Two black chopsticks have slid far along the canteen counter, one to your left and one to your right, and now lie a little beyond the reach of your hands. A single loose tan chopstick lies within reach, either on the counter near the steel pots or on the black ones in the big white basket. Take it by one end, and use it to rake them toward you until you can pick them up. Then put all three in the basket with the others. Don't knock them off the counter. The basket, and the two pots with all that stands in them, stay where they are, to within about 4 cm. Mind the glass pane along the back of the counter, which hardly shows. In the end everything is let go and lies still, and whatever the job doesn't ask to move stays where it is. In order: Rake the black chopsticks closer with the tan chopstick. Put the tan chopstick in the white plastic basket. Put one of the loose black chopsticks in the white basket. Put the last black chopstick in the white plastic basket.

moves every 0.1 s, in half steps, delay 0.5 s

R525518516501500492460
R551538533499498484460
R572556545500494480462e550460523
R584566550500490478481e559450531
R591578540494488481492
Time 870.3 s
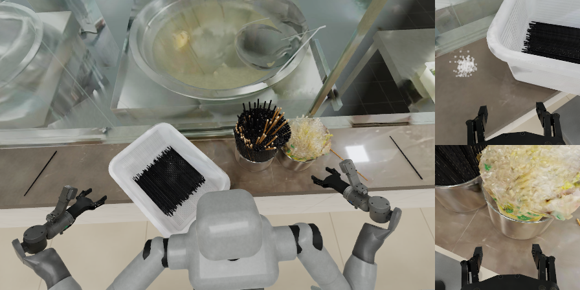C564 R605733327463558572589499546073e604724212 L363738309531559574592500461073e396703200

R595578537491486485500
R599574535489492493500
R601570533486498497500
R606566527484502497500e551450577
R608562524482504496500e549442585
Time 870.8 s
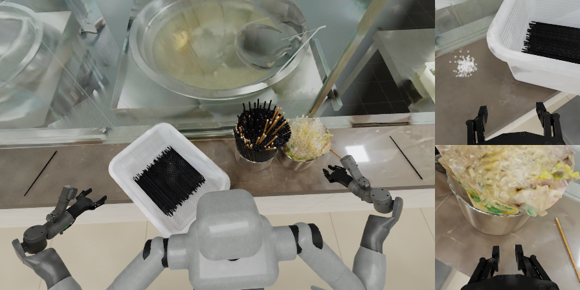C564 R624747337469564570584483552023e614718219 L363738309531559574592500461073e396703200

R612556510479504492500
R614546504479504488500
R603524497481502486500
R592510486481498486500
R579490467479496490500
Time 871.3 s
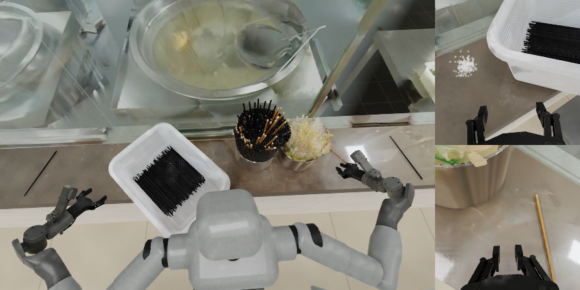C564 R649764345470573561581485557023e626708237 L363738309531559574592500461073e396703200

R577476449473496490500
R549478468483496492500
R528488482488496495500
R511516489492496497500
R507538491494496495500
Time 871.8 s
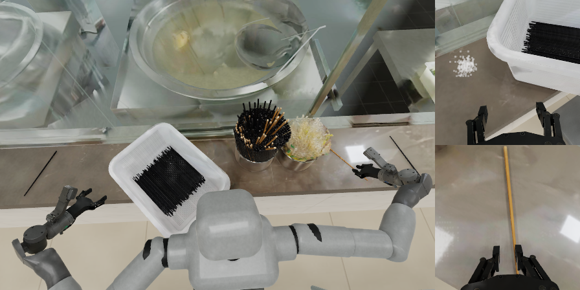C564 R673770342477585547579488560023e632695258 L363738309531559574592500461073e396703200

R505550484494500495500
R508548483496504496500
R501528492
R499512494
R500504498
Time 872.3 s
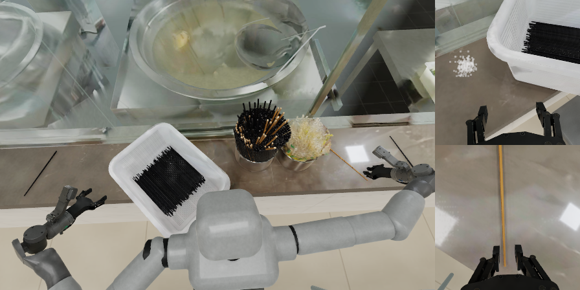C564 R679768340478589541576490564023e631687270 L363738309531559574592500461073e396703200

R500502500
hold
hold
hold
R507500493
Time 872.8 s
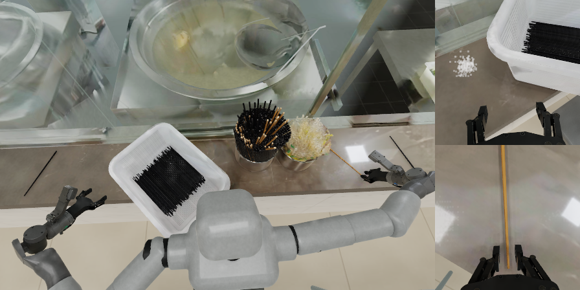C564 R680775338480590540577490562023e631687271 L363738309531559574592500461073e396703200

R515502487502500498500
R520506482
R520506482
R512506483
R505506488
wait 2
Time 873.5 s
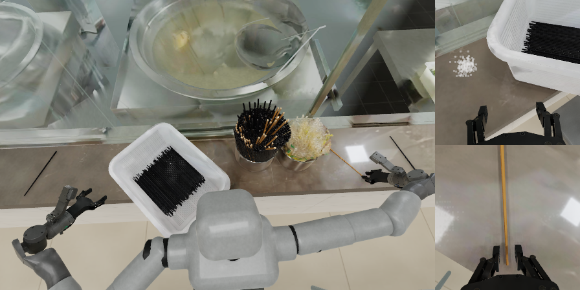C564 R682774337480589542578488562023e631688272 L363738309531559574592500461073e396703200

hold
R498500502
R498500504
R496502504502500498500
R495502506e501492492
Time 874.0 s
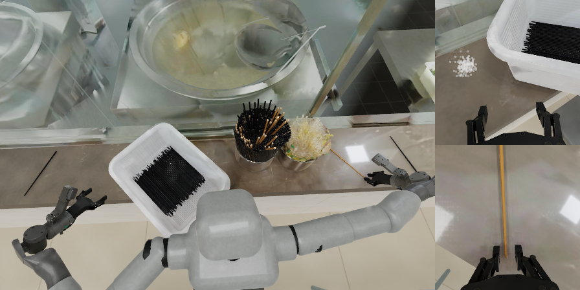C564 R684775335481589540577488562023e630689273 L363738309531559574592500461073e396703200

R493496511e500494502
R495500508
R495500508
R496504504
R498506502
R498506500
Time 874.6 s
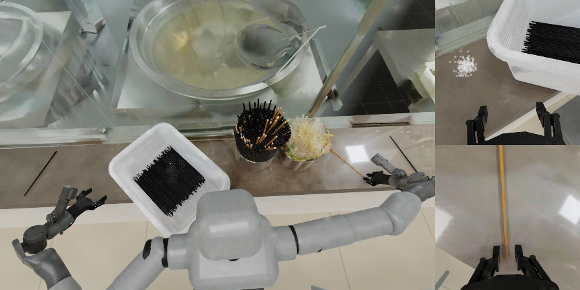C564 R683776335482589541577487562023e631688272 L363738309531559574592500461073e396703200

R500506502
R500506502
R502508500
R502506500
R500508498
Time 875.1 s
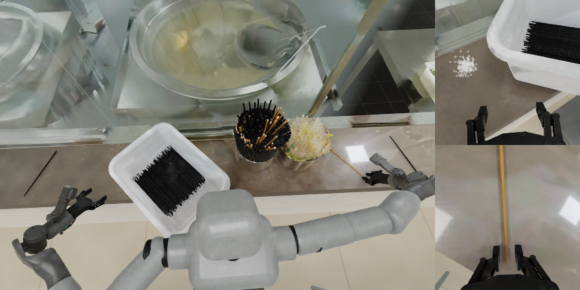C564 R682777336481589541577487562023e630688273 L363738309531559574592500461073e396703200

R500508498
R500500500
R500500500500500500500
R500498502
hold
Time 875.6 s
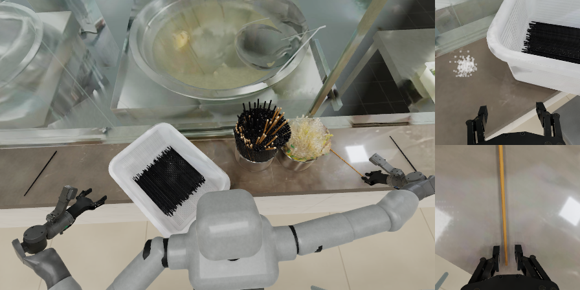C564 R683777337481589542577487562022e630688275 L363738309531559574592500461073e396703200

hold
R500504498500500500489
R500508498500500500489
R500506500500500500492
hold
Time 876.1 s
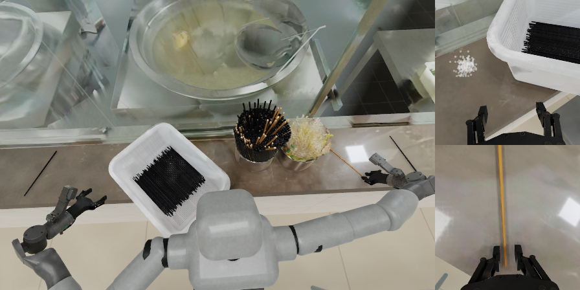C564 R683777337482589542577487562022e630689275 L363738309531559574592500461073e396703200

hold
hold
hold
R500502500500500500491
R500502500500500500491
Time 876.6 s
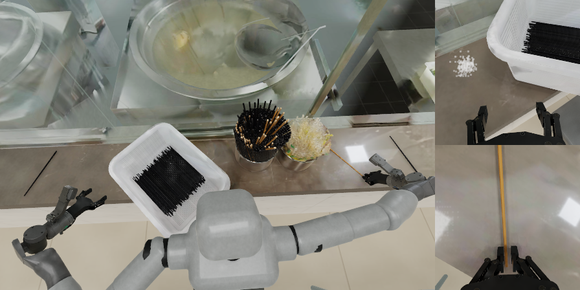C564 R683778337481588543578487562010e630689275 L363738309531559574592500461073e396703200

hold
hold
hold
hold
R498480496500500502497
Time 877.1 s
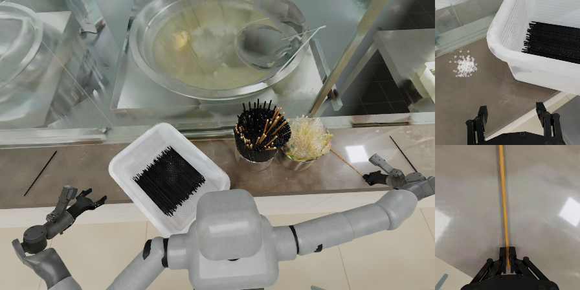C564 R683778337481588543578487562005e630689275 L363738309531559574592500461073e396703200

R499460492500502504497
R503452512504500498497
R505454539507496493497
R523448562508494477497
R544446566505492462497
R550420569506488460497
R562412548496488455497
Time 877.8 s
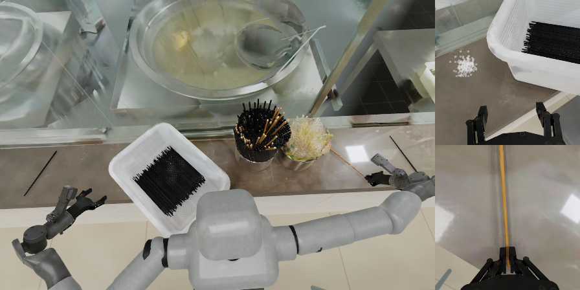C564 R684774335482590540577488562005e631687272 L363738309531559574592500461073e396703200

R573404535492492451497
R578406523488494451497
R581406513486498451497e484450527
R587408498481502448497
R581412489477502448497
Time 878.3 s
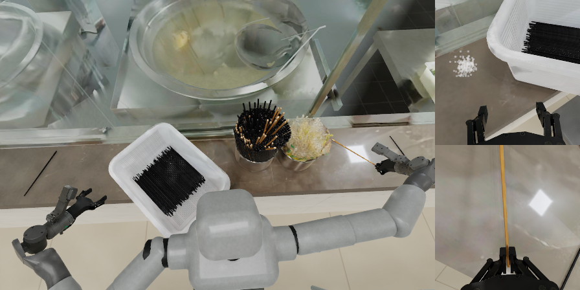C564 R696758348509591540564464568005e630681272 L363738309531559574592500461073e396703200

R579412489475504446497
R571422488471502445497
R565430490467498445497
R553442491461498446497e485502535
R545452492459498446497e487514535
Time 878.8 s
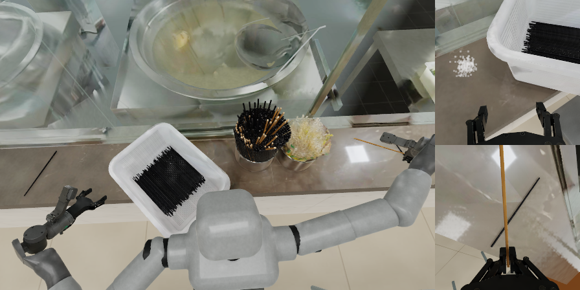C564 R720732349554580524540450577005e626670280 L363738309531559574592500461073e396703200

R530472501462496448497
R522484500456496448497
R508498501454496448497
R500502504452494448497
R489514507456492456497e496544526
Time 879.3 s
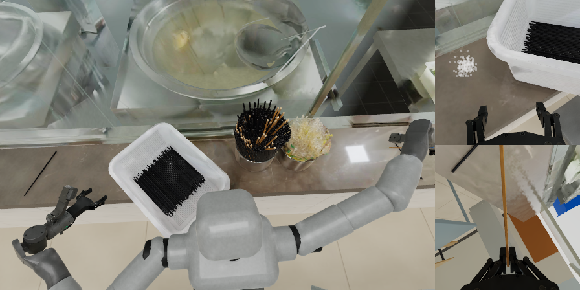C564 R735715347586552506518460590005e621667289 L363738309531559574592500461073e396703200

R483520509461492462497e501546514
R490544499478494482497
R499552494485494493497
R504548496492492499497
R507548493497494506497
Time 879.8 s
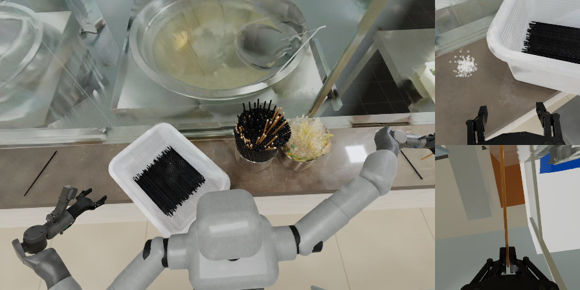C564 R736711349600503500500496600005e617675299 L363738309531559574592500461073e396703200

R505530490e516512481
R503512492e511506485
R503508492
R500504496
hold
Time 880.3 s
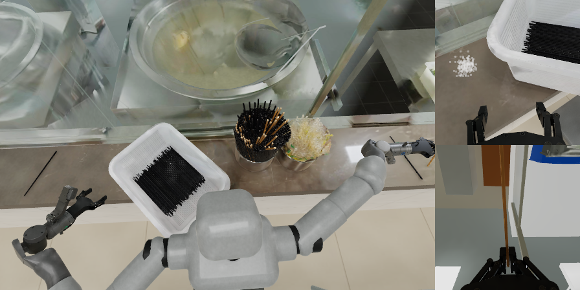C564 R736721349600499506494505600005e618681300 L363738309531559574592500461073e396703200

hold
hold
R490504499
R478508500500502504497
R467508505499502506497
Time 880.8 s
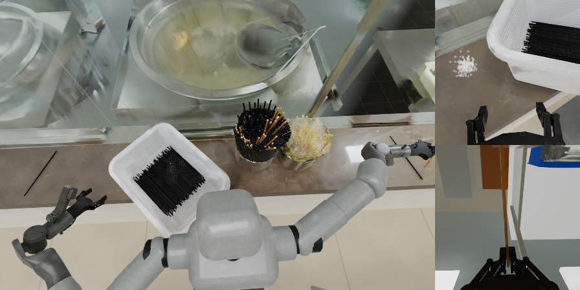C564 R736723349600500506494505600005e619681298 L363738309531559574592500461073e396703200

R463506511501502506497
R459504510501502506497e510478479
R457502510501502508497e515478471
R451506504505502512497
R445500507503500508497
R439498507501500508497
R431496510499498508497
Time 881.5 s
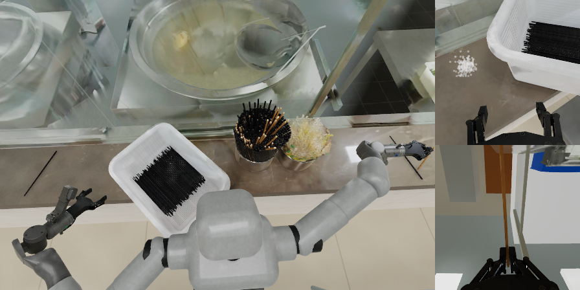C564 R728724349600502504496506600005e619677297 L363738309531559574592500461073e396703200

R427494512499496506497e509476471
R425494509500494504497e511480467
R423504505501492508497
R423502505497488506497
R427496506496484504497
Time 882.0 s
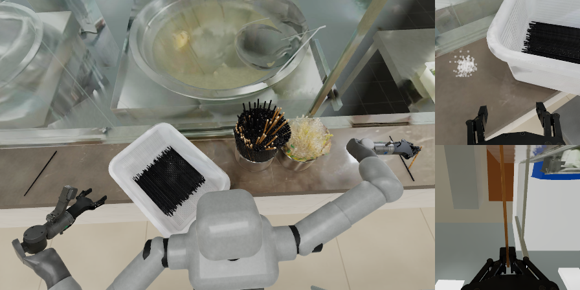C564 R714725350599511502497504600004e620669291 L363738309531559574592500461073e396703200

R429496506496482502497
R440496503498486502497e502482476
R449496504498488502497e504488478
R472482502500494502497
R488464501
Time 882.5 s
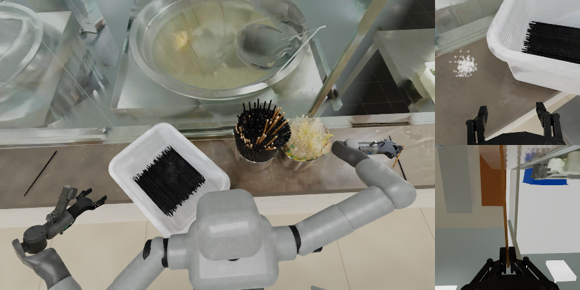C564 R695725351598515510489506599004e621663286 L363738309531559574592500461073e396703200

R498442502
R500432500
R500454502e502488474
R500482502e505502484
hold
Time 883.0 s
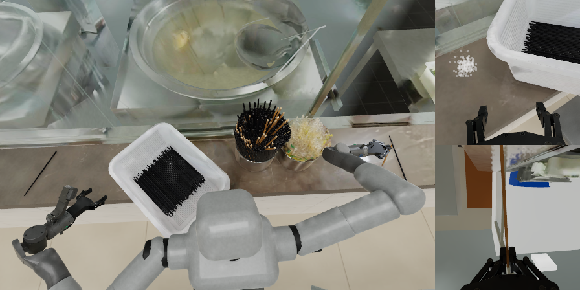C564 R685721352597516518480508598004e621658280 L363738309531559574592500461073e396703200

hold
hold
R525500490511498507497
R550502480525496512497
R572510476539492515497
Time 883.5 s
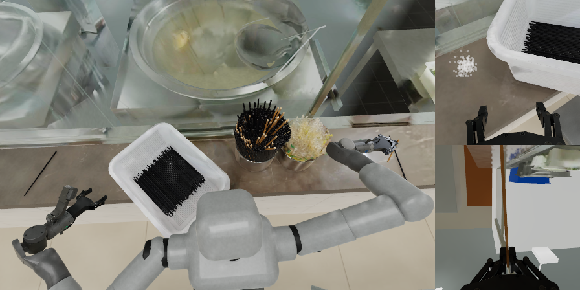C564 R685713352597516518481507598004e621655275 L363738309531559574592500461073e396703200

R584516483545486516497
R591516490537482507497e526544434
R593508498530478499497e520544454
R585514516519472490497
R580514525508470481497
R561508536493474471497
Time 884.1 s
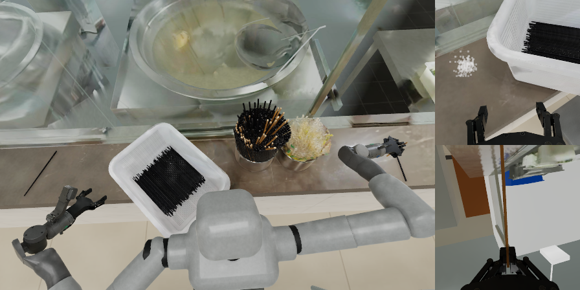C564 R697716350593520531472481594004e625659265 L363738309531559574592500461073e396703200

R546494542481478464497
R528498545477484466497
R519506538475488470497
R510524527481494482497
R507534517491500491497
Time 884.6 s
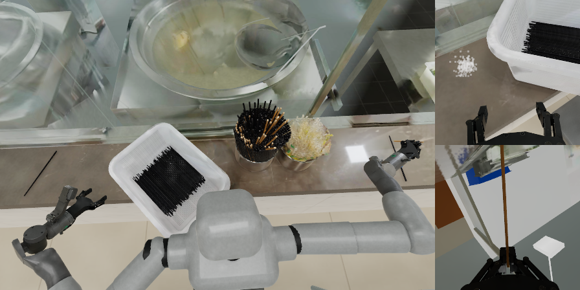C564 R717717358581503559443480580004e630672260 L363738309531559574592500461073e396703200

R501542510494504499497
R499542506496504502497
R500520504
R502506500
R504494498
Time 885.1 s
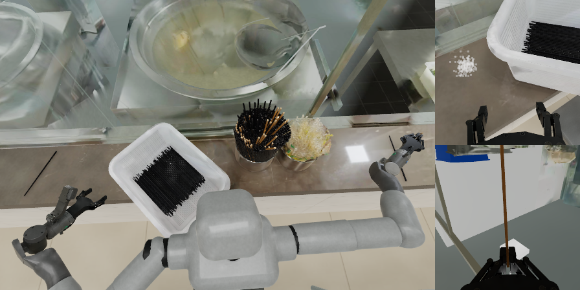C564 R720722366576498565435504576004e632683263 L363738309531559574592500461073e396703200

R502496498
R502496498
R502496498
hold
hold
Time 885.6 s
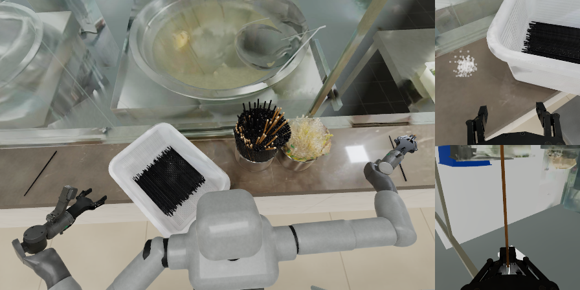C564 R720726367577500564436505577004e632688264 L363738309531559574592500461073e396703200

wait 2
R491504491500504504497
R479506484501506506497
R467508485499504508497
R466514481497504510497
R462506481497506508497
R460502478497506508497
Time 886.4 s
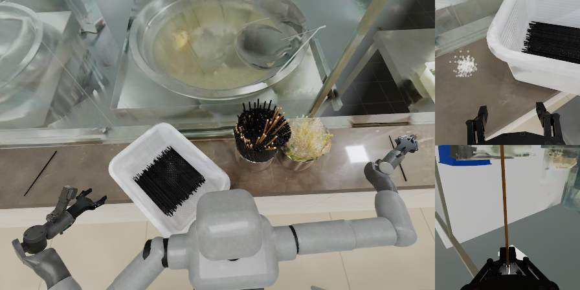C564 R720726366578500562438504578004e632686264 L363738309531559574592500461073e396703200

R454498478497506510497
R450496473497506512497
R442494471497506510497
R439494466495506510497
R435496464497504510497
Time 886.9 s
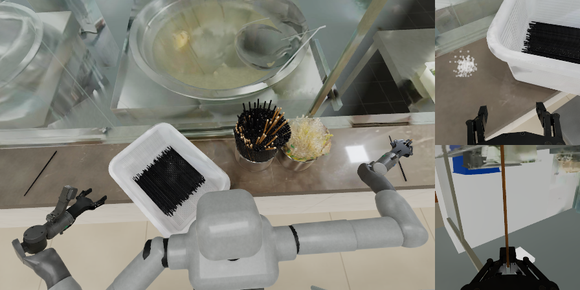C564 R712727360582506557443499582004e631676262 L363738309531559574592500461073e396703200

R433496460497502508497
R431500458497502506497
R431498458497504506497
R431500458497504508497
R431500460499506508497
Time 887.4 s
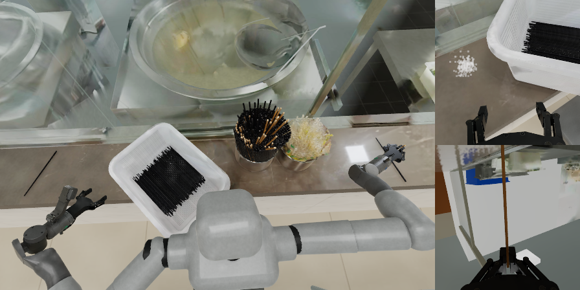C564 R697725350585515551449496586004e627662259 L363738309531559574592500461073e396703200

R433500460499506506497e490486473
R433500466497504506497e495494469
R444500471499504506497
R454500478500502504497
R471482487
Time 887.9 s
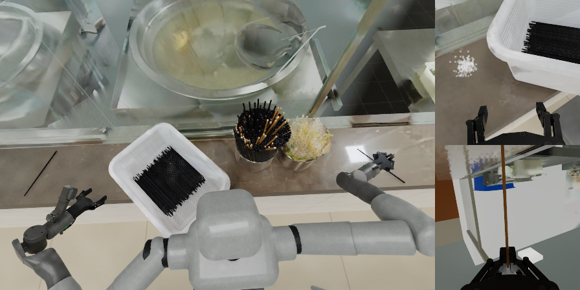C564 R682725340586520546454495588004e622653256 L363738309531559574592500461073e396703200

R486464497e503518440
R496442502
R498432504
R498452504
R498480504506500501497
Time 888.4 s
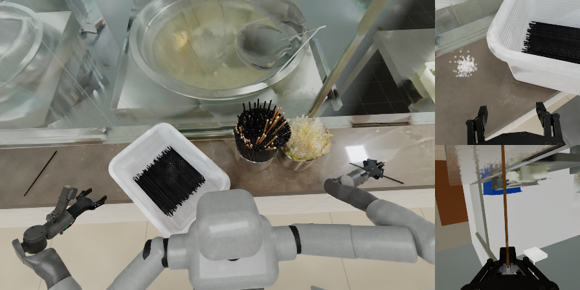C564 R670724332587524543457496590004e621652248 L363738309531559574592500461073e396703200

R496498502
R496500504
R496500504
R496500504
R496500504
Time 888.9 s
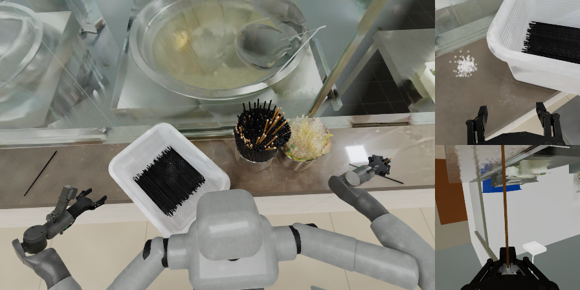C564 R670713332587523543457495590004e622658235 L363738309531559574592500461073e396703200

R498500504
hold
hold
hold
R518498506499508514497 L500500500500500500471
R535496511498514526497 L500500500500500500471
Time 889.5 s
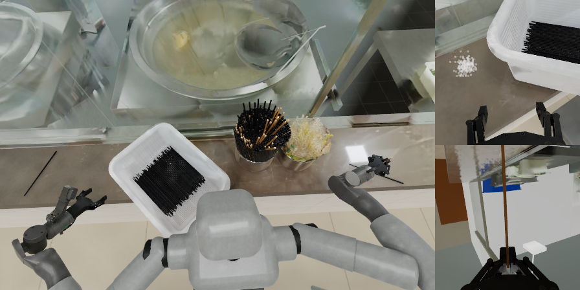C564 R669713332587524543457495590004e622659235 L363738309531559574592500461073e396703200

R530486527501510536497 L500500500500500500482
R517488534502506548497
R488484543500494550497 Le502514502
R464484549498484550497 Le502514502
R442488547494472544497
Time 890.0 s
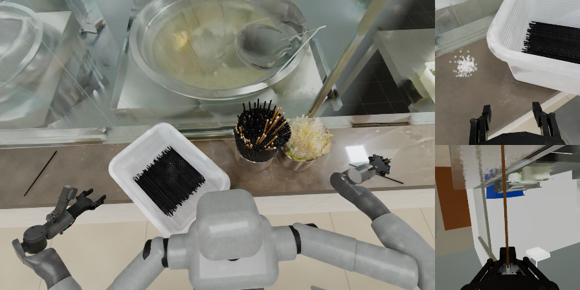C564 R672714333586533538462493592004e623661235 L363738309531559574592500461047e396703200

R430490542493464537497
R421498527487458531497
R418502517484456527497
R412514498482456524497
R405526482478456522497
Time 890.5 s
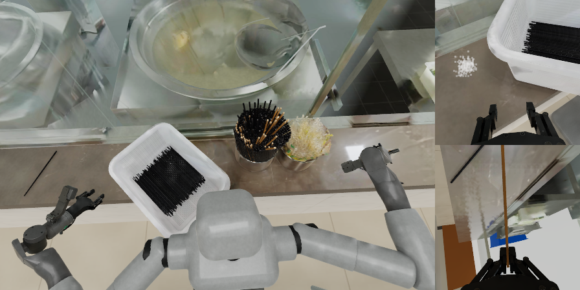C564 R664714344555572543456481588004e626667236 L363738309532559574592501461045e396705200

R402530469478458522497
R401530463480462524497
R398518469485470531497
R397508479491476537497
R397496489494484540497
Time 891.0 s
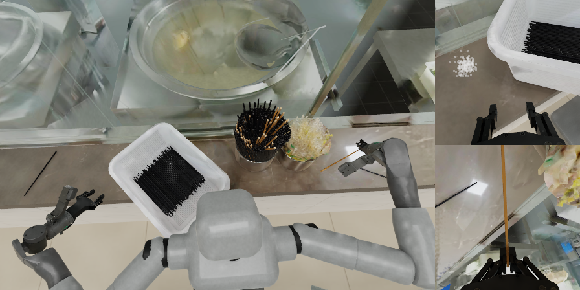C564 R639717344516589543428481567004e626668237 L363738309531559574592500461044e396705200

R394490497496490542497
R391496506494498540497
R384504514493502537497
R385514508484510541497
R390520498476516542497
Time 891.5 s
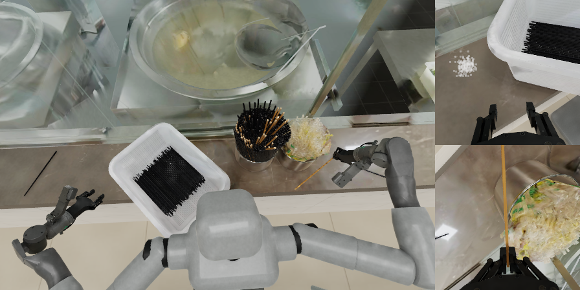C564 R614720339481592535422464552004e626667238 L363738309531559574592500461044e396705200

R403534487466522543497 L505498514506506519500
R409540480460524543497e509514529 L509496531513512535500
R414548474454526540497e509516529 L524482548522520548500
R410550470450526540497 L531472559527524555500
R403554465450524538497 L542460564531528557500
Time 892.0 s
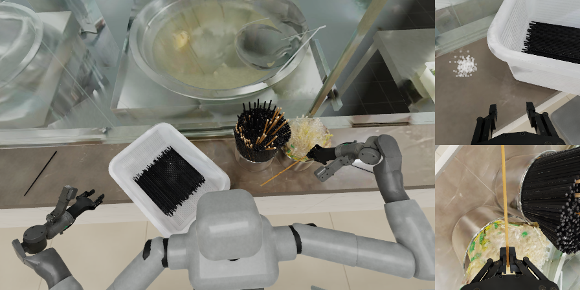C564 R585720341450581529444444561004e628667243 L363738309531559574592500461044e396705200

R399554461450520538497 L550456565533528555500
R389548460454516538497 L565446562536530549500
R385542462459514536497 L575438559536532543500e501530510
R378524471471508534497 L584428552537534535500e495528516
R375510481483506531497 L592422546538538529500
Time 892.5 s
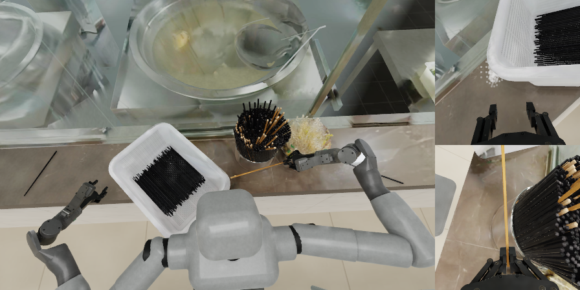C564 R561731335427567515482460590004e630672251 L368733321519555581573547451044e398709199

R373486485491498529497 L597422535534542527500
R375472481494492528497 L602422525530546525500
R381450481498488528497 L601422513528548527500
R386436476500484526497 L598426503526550528500
R394442473486490525497e469604549 L589434488523548534500
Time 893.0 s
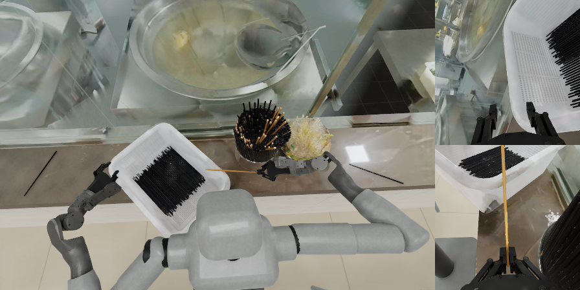C564 R532738329410544509502485599004e631683261 L386717335527534590534584458044e397714202

R398452469472496526497e462606545 L584440481522548542500
R405470465452500524497 L572452476522542548500
R409482462440502521497 L560460475522536550500
R419492461438502515497 L544472478520528546500
R427498461441500509497 L532480481518522544500
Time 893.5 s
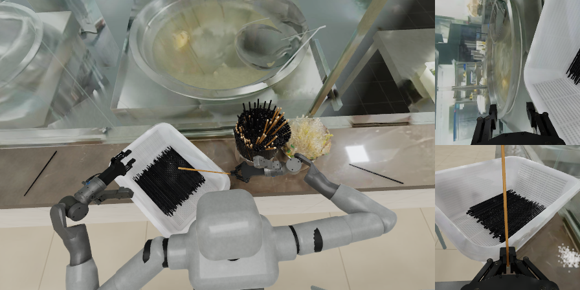C564 R502727324403523498496491600004e628704274 L412699336557525578494596473044e390713211

R436504476462502499497 L521486486513516535500
R445510487481506490497e454552518 L515488489512512527500
R460506496493506487497e462538517 L509494495507506515500
R470504501499506488497 L504496498
R484500503503502492497
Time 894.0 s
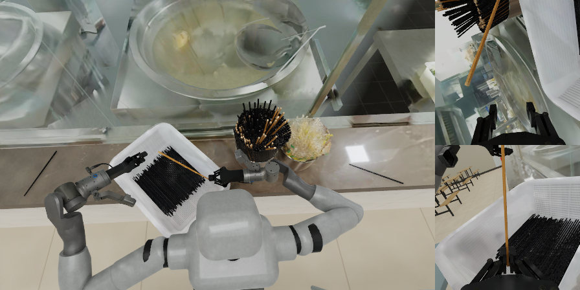C564 R479723316400506495498542591004e616726283 L427691330565541564448585498044e384709220

R494496495
hold
hold
hold
hold
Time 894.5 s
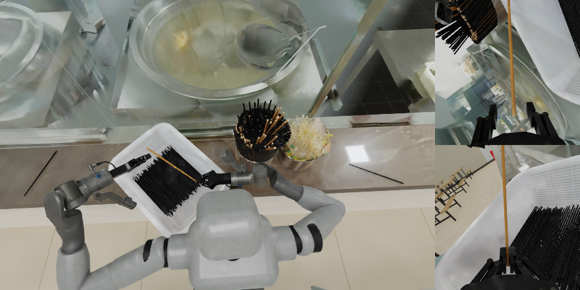C564 R471724316401515499506545589004e609733287 L428691329563545563440580503044e382708222

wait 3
L505506509
L511514517502502502500
L518520522
L520522524
L520518520
L519514516
L513510509
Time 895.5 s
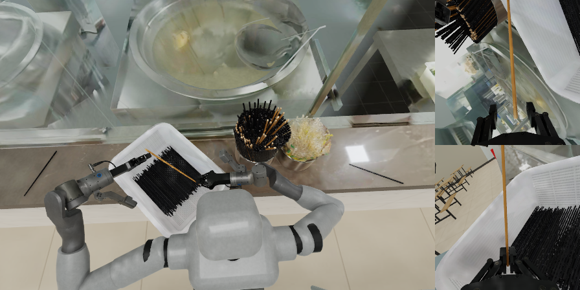C564 R471724316401515499506545589004e609733287 L429692332563545564439579505044e382708223

L509508507
L506504505
L504502500
hold
hold
